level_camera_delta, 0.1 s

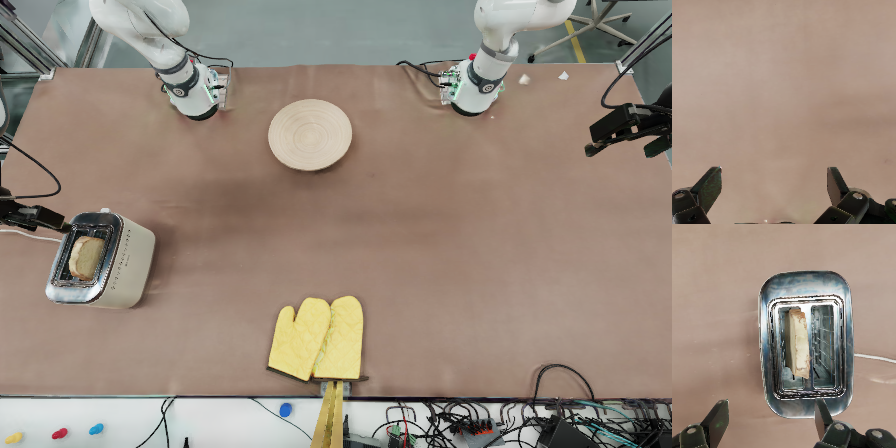R -632 601 210, 0 100 -1, -100 0 6, 70. L 456 435 278, 4 100 4, -100 3 4, 85. Camera 938, -2 94 33, 100 2 0

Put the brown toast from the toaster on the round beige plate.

R489525490500498500501
